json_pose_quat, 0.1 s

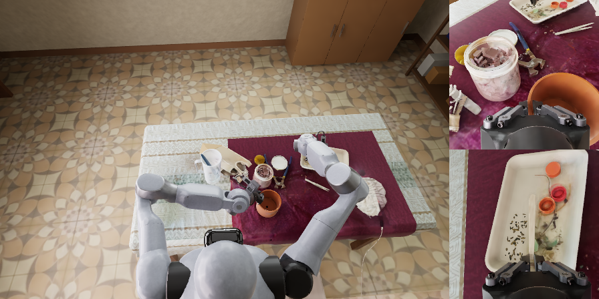R 641 -521 46, 29 -36 -88, -93 8 -35, 8. L 424 -215 73, 41 -50 -76, -77 -64 0, 9. Camera -97 5 1281, 55 -3 -83, -7 -100 0
{"right": {"position": [0.641, -0.521, 0.046], "rotation": [0.008, 0.633, -0.735, 0.241], "gripper": 0.008}, "left": {"position": [0.424, -0.215, 0.073], "rotation": [0.147, 0.850, -0.399, 0.310], "gripper": 0.009}}

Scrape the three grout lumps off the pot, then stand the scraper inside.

{"right": {"position": [0.642, -0.524, 0.054], "rotation": [0.006, 0.632, -0.735, 0.245], "gripper": 0.000}, "left": {"position": [0.425, -0.213, 0.070], "rotation": [0.143, 0.851, -0.399, 0.309], "gripper": 0.000}}
